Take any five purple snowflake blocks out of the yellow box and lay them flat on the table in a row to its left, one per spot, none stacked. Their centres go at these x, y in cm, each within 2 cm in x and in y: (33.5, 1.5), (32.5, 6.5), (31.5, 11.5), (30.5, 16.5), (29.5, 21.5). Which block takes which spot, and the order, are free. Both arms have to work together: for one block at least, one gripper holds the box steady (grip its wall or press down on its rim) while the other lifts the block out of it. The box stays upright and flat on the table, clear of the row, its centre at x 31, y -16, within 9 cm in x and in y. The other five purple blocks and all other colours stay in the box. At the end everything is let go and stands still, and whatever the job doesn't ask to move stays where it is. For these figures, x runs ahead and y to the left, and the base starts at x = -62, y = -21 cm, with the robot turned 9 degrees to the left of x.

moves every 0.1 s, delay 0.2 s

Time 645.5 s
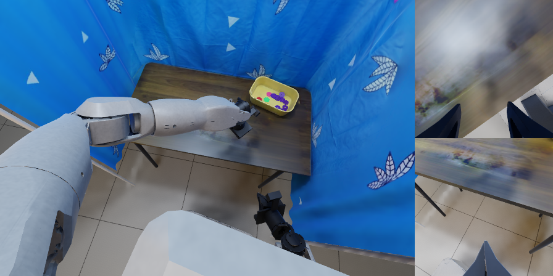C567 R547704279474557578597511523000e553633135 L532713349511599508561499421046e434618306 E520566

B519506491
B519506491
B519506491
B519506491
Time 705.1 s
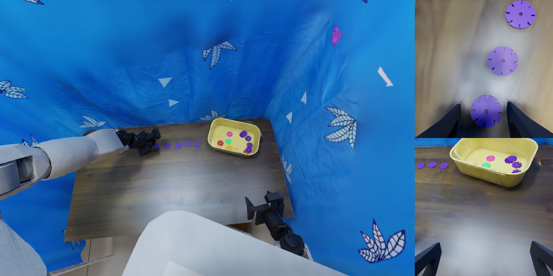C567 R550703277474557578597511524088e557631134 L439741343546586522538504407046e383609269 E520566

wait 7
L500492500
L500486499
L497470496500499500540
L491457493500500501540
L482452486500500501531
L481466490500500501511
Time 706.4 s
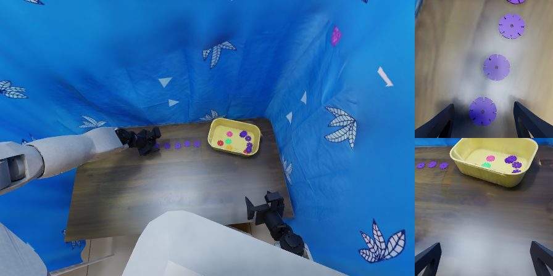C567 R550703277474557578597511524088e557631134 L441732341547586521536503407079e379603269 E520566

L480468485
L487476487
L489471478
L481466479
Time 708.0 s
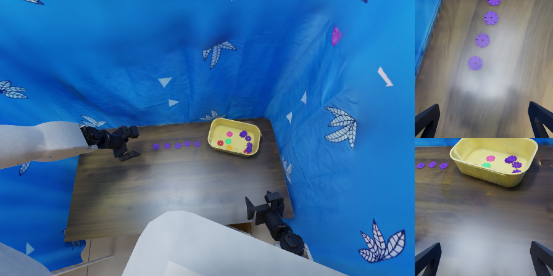C567 R550703277474557578597511524088e557631134 L426708331545587521536504407089e362574268 E520566

hold
hold
hold
hold
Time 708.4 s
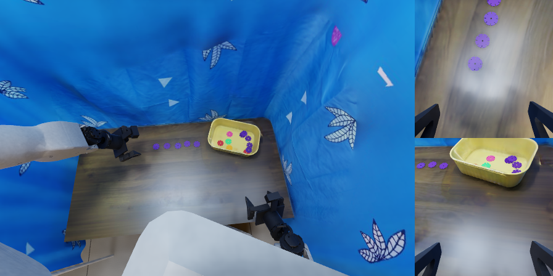C567 R550703277474557578597511524088e557631134 L427708331545587521536504407089e362574268 E520566

hold
hold
hold
hold
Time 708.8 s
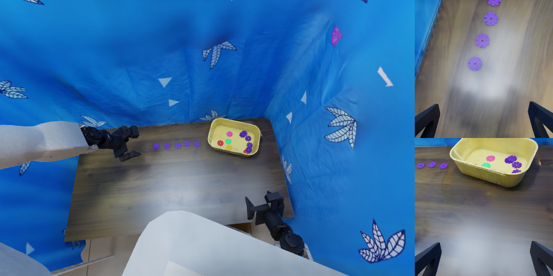C567 R550703277474557578597511524088e557631134 L427708331545587521536504407089e362574268 E520566

hold
hold
hold
hold
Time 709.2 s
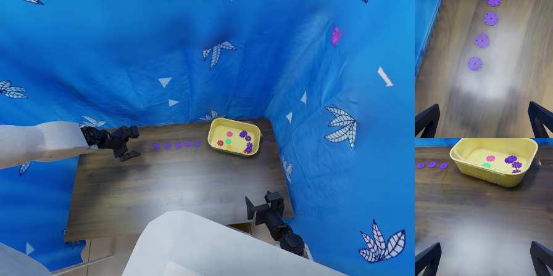C567 R550703277474557578597511524088e557631134 L427708331545587521536504407089e362574268 E520566

done
